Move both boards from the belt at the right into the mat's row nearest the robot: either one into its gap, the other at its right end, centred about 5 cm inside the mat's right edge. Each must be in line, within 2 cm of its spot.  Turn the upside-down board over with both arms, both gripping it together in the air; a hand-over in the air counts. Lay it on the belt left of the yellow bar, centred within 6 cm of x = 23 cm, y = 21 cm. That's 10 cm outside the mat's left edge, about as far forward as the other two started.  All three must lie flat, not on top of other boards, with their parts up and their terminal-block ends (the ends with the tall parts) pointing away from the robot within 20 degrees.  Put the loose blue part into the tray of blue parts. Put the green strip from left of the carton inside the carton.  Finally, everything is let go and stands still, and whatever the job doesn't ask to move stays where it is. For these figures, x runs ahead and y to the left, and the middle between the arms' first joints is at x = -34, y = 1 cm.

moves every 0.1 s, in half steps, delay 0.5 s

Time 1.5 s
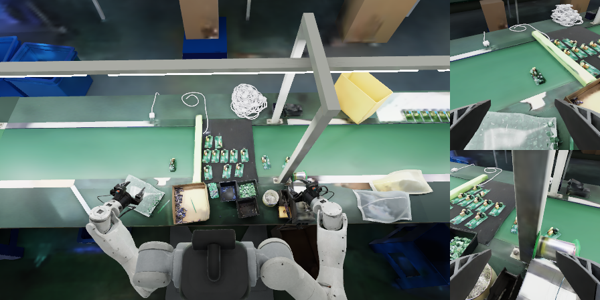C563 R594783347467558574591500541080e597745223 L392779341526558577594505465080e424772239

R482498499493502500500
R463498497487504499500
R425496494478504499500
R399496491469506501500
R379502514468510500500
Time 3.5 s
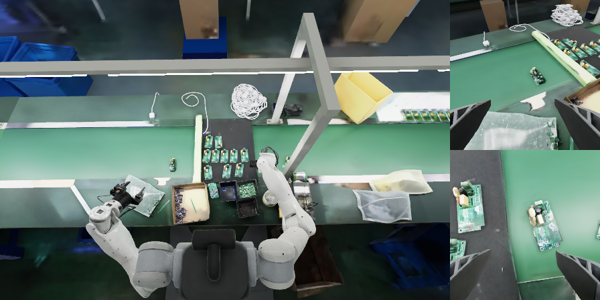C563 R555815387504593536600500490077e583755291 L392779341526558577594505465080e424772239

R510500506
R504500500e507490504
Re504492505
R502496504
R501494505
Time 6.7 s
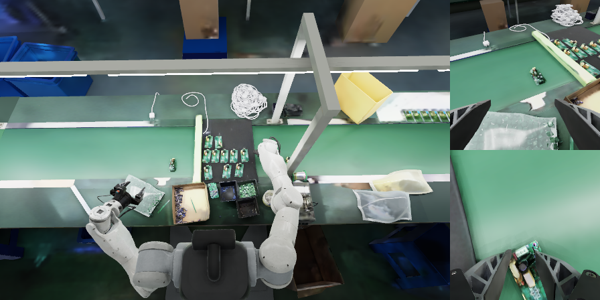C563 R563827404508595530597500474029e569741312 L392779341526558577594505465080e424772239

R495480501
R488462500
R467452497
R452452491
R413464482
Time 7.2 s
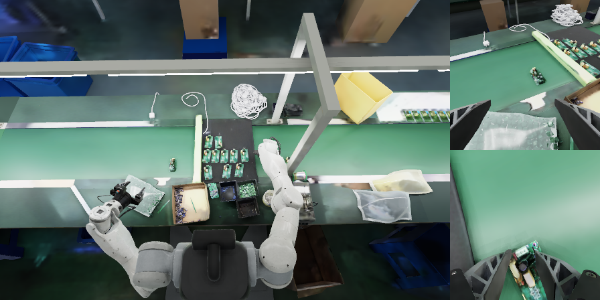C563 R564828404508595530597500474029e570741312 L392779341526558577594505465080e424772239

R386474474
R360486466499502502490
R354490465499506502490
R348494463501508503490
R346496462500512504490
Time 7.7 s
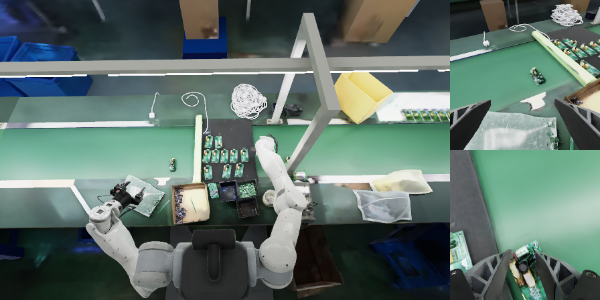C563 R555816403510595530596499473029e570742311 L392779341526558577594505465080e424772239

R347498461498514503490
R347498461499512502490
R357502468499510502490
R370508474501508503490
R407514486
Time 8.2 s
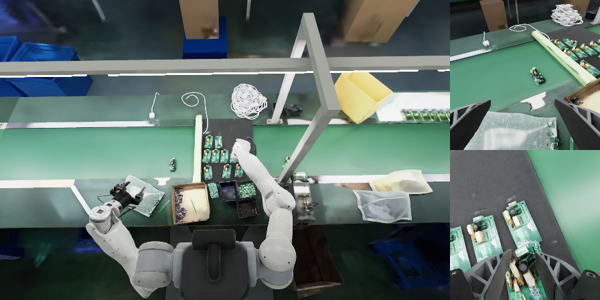C563 R523813395512595529593499464029e557746312 L392779341526558577594505465080e424772239

R433520492
R470512496
R486502496
R496498500
hold
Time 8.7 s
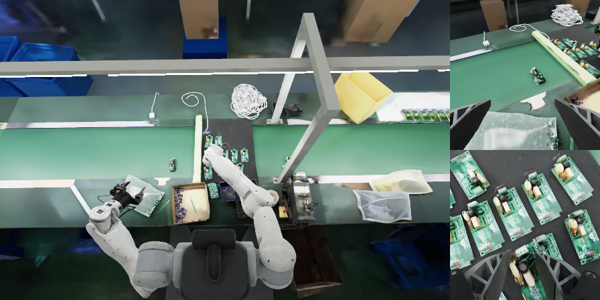C563 R495815388514595528589500454029e538746313 L392779341526558577594505465080e424772239

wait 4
R504514500
R507528500
R509538496
R503538495
R500526496
R500516496
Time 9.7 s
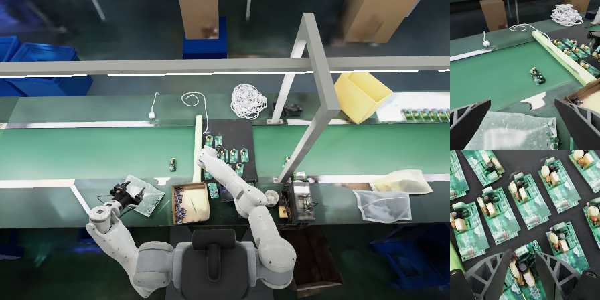C563 R489818388514595528589500455029e532745312 L392779341526558577594505465080e424772239

R499508497498500499514
R499504497498500499508
R498500499500500500505
hold
hold
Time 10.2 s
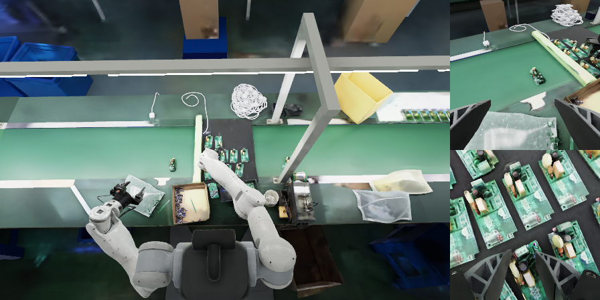C563 R490825388514595528589500455029e530746312 L392779341526558577594505465080e424772239

R503504499
hold
hold
hold
hold
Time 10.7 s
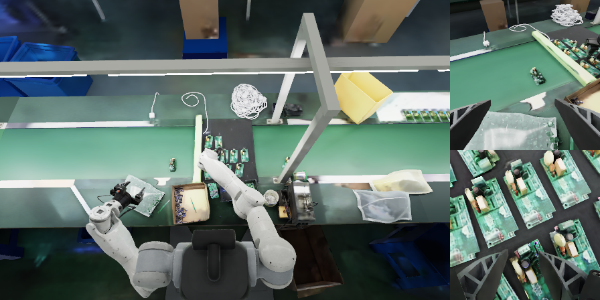C563 R490825387514595528589500455037e529745312 L392779341526558577594505465080e424772239

R498482499
R498464499
R526446503503504499500
R555438504507508495500
R598466506512516491500
R627498504517522487500
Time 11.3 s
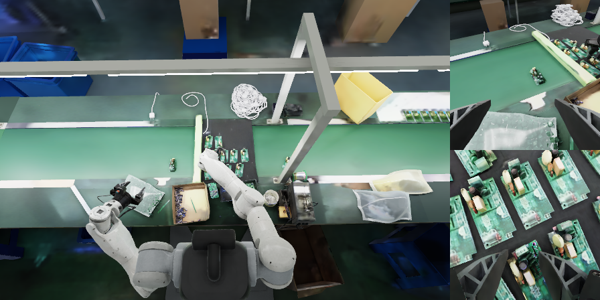C563 R490824387515595528589499455037e532746312 L392779341526558577594505465080e424772239

R647516501516524484500
R644516498516522484500
R643512499516524484500
R644512498516524484500
R644510498517522482500
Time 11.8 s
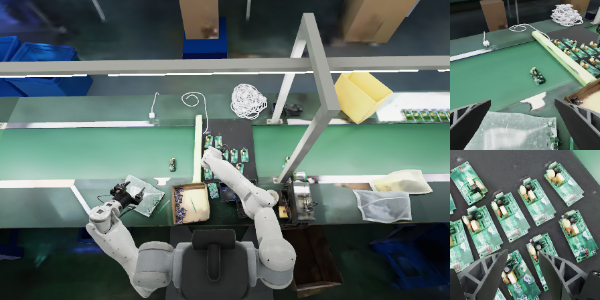C563 R505813388523591534584499446037e544749311 L392779341526558577594505465080e424772239

R643510497515522481500
R640512497516524484500
R639510499518524485500
R628512502509516489508e541508468
R615514504501506494508e538504471
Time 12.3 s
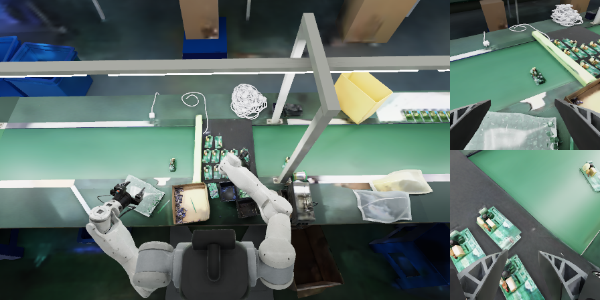C563 R539815389542580542572499431037e563754304 L392779341526558577594505465080e424772239

R583516499498502499509
R562512496498502499505
R532504500
R514502499
hold
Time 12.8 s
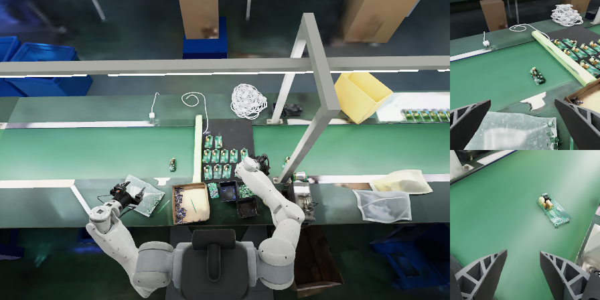C563 R567817390555571544562500421042e573755299 L392779341526558577594505465080e424772239

hold
hold
hold
R511502518500504500500
R519502536500506500500
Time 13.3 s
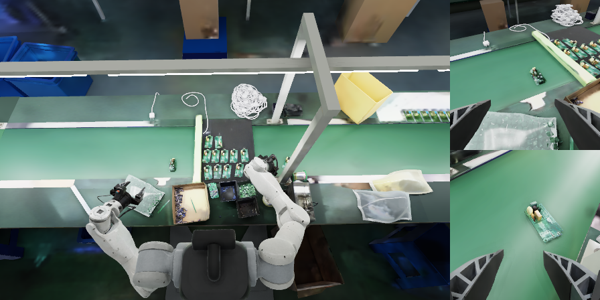C563 R576819390556571543561500421049e577755297 L392779341526558577594505465080e424772239

R533500556500508500495
R544500564500508500495
R556500551500508500494
R560498537502508501500
R556498519502506501500
R546496508502504501500
R543498502500504500500
R545500498
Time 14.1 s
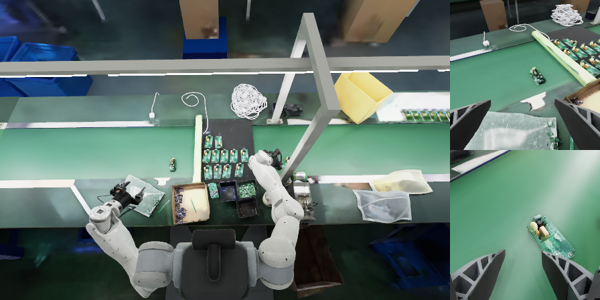C563 R586821400559571539557498418044e571752303 L392779341526558577594505465080e424772239

R538498499503504499495
R533498498503504499495
R522500499
R510500499
hold
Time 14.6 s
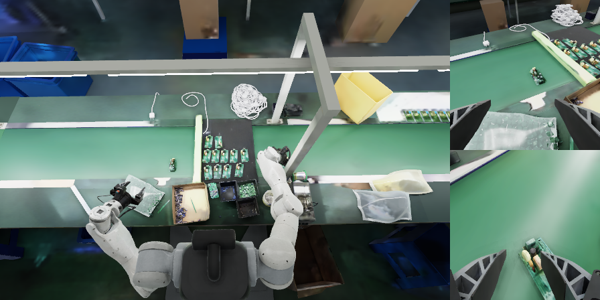C563 R598822403560571537554499416042e570748307 L392779341526558577594505465080e424772239

hold
hold
hold
hold
hold
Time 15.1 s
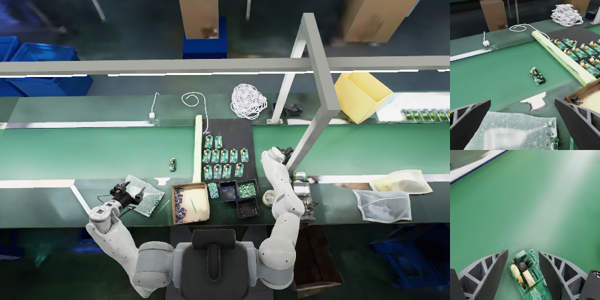C563 R603822403561570537552500415038e571748307 L392779341526558577594505465080e424772239

hold
R500512500
R500522500
R498524499
R495518501
R495512501
R495508501
R495504501500498500476
R497502501500500500476
R497502501500500500486
R498502499498500499486
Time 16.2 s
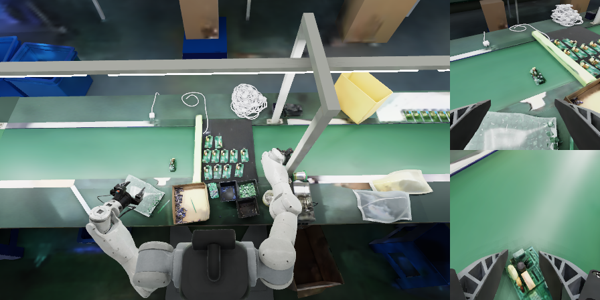C563 R603826403561571537552500414038e568748308 L392779341526558577594505465080e424772239

R496502500500498500486
R496502500
hold
R504502498
hold
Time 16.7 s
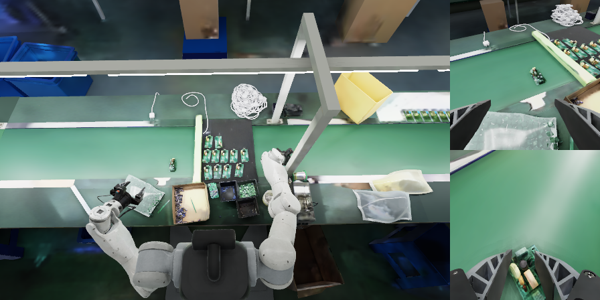C563 R603827403561571536552500414028e567748308 L392779341526558577594505465080e424772239

hold
hold
hold
R490494501
R479488504
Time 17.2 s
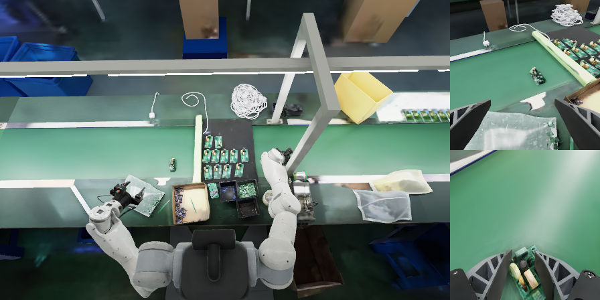C563 R603827403560571537552500415028e568748308 L392779341526558577594505465080e424772239

R473482507
R471480511500498500490
R452476512499496502490
R436470511
R406468499500492504490
R387468484500488504490
R378474464500486504490
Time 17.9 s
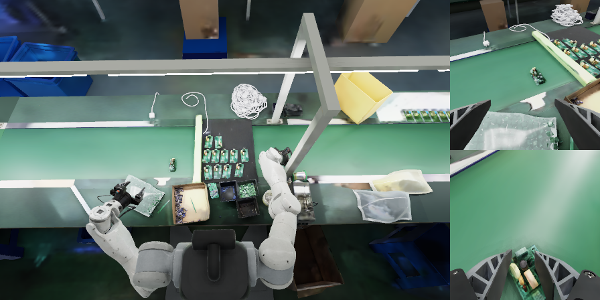C563 R599825403560571536552499415028e568748308 L392779341526558577594505465080e424772239

R378478451497488505490
R372486458501472503490e495542460
R367490470506458497490e493544457
R370510465504458498490
R381514471504462498490
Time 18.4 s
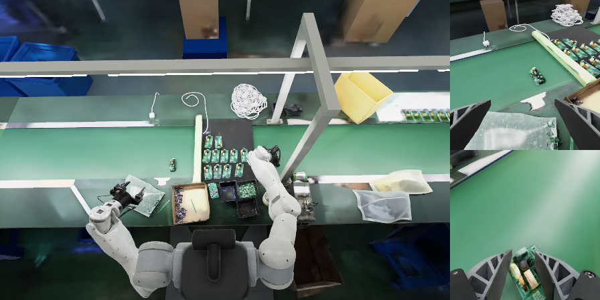C563 R578818401557573539557499418028e568751305 L392779341526558577594505465080e424772239

R423520486503478499490
R456530496500492500490
R486518501
R490502501e487508495
R495494504e491508495
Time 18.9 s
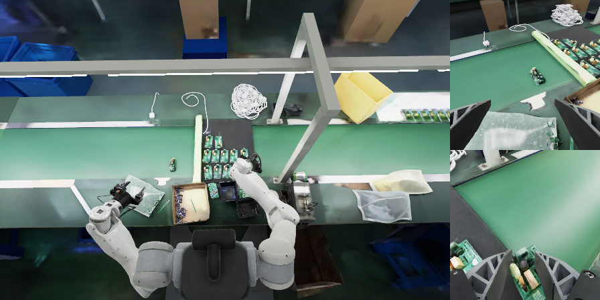C563 R547816392544571554578500437028e568759298 L392779341526558577594505465080e424772239

R495498501
hold
R500496504
R500496504
R501496503
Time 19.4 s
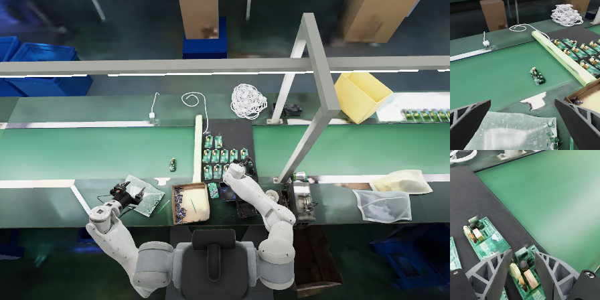C563 R540820390541571557581499442028e564761296 L392779341526558577594505465080e424772239

hold
hold
hold
hold
R500516500
R500532500500502500490
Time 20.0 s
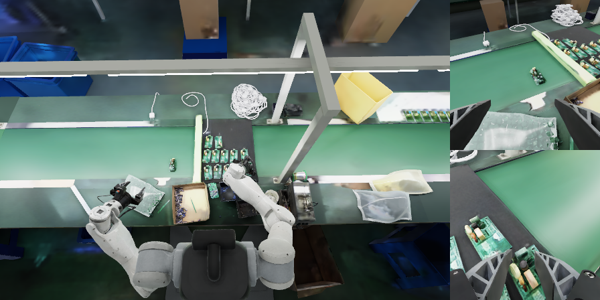C563 R539820391541571557582500442028e563762296 L392779341526558577594505465080e424772239

R500532496
R496522495
R497510498500500500514
R499506497500500500510
R499504497500500500507
R499504497
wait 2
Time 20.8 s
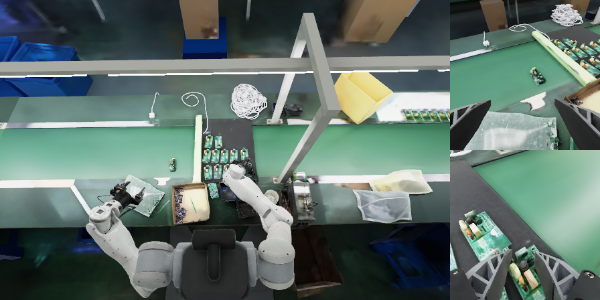C563 R539824391541571557581500441030e562762296 L392779341526558577594505465080e424772239

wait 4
R500482500
R500462500
R500438493498494503500
R499420486499490506500
R496436470493474517500
R491460456484460523500e578498453
R499472446482456524500e582492446
